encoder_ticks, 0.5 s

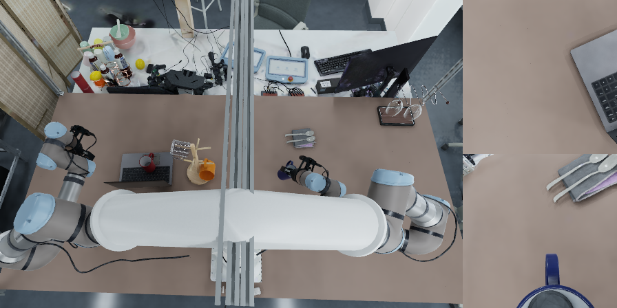R joints 25 -91 122 -57 82 93, 407 -275 153, 49 23 -84, -23 -90 -38, 71. L joints -87 -81 -107 -90 -132 12, 437 788 237, 4 6 -100, -33 -94 -7, 88. Camera -171 -4 1634, 41 2 -91, 2 -100 -1
2338,1009,3433,1398,2982,3106,71,1062,1132,834,1026,541,2186,88

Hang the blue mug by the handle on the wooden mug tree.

2244,1148,3348,1637,3007,2744,31,1062,1132,834,1026,541,2186,88
